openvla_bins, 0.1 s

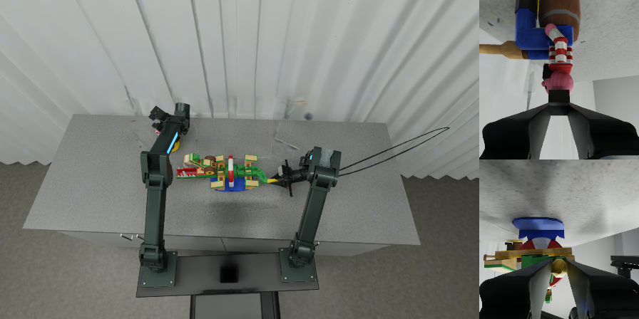R 150 99 1131, -90 22 37, 3 89 -46, 18. L -378 -158 1157, -75 -6 66, -44 79 -43, 20. Camera 1137, -1 -46 -89

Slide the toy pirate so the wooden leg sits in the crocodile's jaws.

128 128 128 128 128 128 6 123 135 123 128 131 135 10
